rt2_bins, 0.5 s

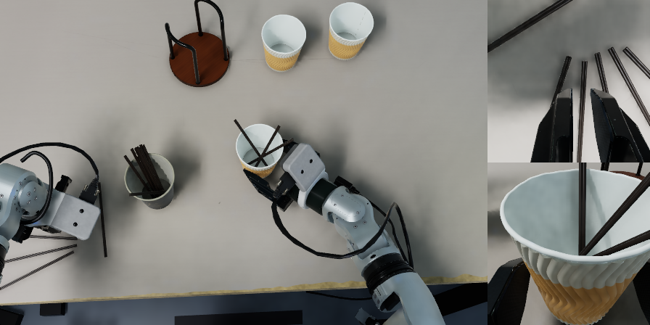R 379 -44 39, 60 76 -26, 79 -62 0, 62. L 276 264 26, -4 -9 -99, -95 33 1, 13. Camera 65 -18 939, 32 0 -95, 1 -100 0

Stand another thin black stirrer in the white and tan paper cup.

0 128 128 128 128 128 128 70 128 128 120 128 128 128 219
